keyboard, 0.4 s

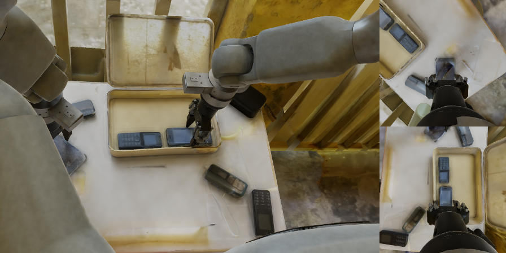R 163 842 506, -14 99 -2, -14 0 99, 60. L -172 853 431, 0 100 0, -56 0 -83, 78. Camera 861, 16 83 53, 98 -19 0

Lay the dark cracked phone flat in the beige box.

R> r2 x1 L> d2 r1 w1 x12
